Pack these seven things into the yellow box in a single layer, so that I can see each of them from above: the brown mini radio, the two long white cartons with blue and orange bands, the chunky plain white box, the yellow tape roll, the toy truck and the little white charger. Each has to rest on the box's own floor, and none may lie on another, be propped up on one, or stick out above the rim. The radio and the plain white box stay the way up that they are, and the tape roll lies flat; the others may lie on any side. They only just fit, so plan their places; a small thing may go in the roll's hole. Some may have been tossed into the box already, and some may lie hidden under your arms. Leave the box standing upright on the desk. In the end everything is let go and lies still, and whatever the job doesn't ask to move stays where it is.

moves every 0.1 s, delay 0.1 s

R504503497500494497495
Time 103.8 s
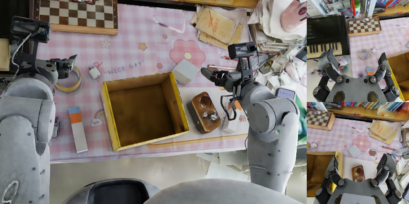C567 R600668341480560577597499526121e625660221 L478660332502557582600501497121e482656209

R507506495499487493495
R518513490499477487486
R523517487499469482489
R531520485498466479482
R531520485498464478487
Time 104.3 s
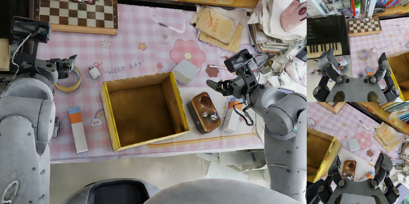C567 R604673336463566565577483562105e640655221 L478660332502557582600501497121e482656209

R531518487499467480483
R527515489499469482490e552461516
R522512491499474484488e545462516
R522512491499478485492
R517511491499480488490
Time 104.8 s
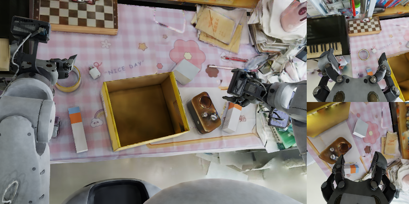C567 R614681330455579542528468590084e663641227 L478660332502557582600501497121e482656209

R517511491498481488493e539442522
R519511491498480487490e532441525
R521510492499480486493
R521509493499480487490
R518508493499479488493
